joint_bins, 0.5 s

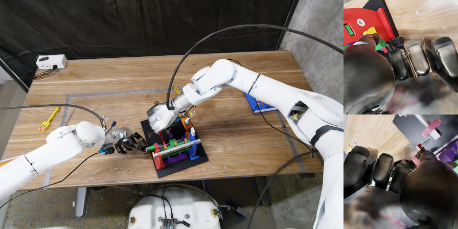R joints 10 -37 -71 -91 -70 61 -4, 458 42 126, 25 6 -97, 19 -98 -1, 10, tips -14 -156 235, -14 -173 236, 3 -143 142, 23 -147 143, 40 -148 124. L joints 25 71 56 -127 -36 42 -18, 405 99 76, -47 -65 -60, 69 16 -71, 13, tips -40 155 228, -40 176 229, -19 151 138, 1 153 133, 18 163 120. Camera 34 36 875, 55 -5 -83, -10 -100 0

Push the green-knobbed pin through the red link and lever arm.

125 129 126 131 120 125 121 0 128 128 128 128 128 128 128 128 128 128 128 128 128 128 128 128 128 128 128 128 128 128 0 128 128 128 128 128 128 128 128 128 128 128 128 128 128 128
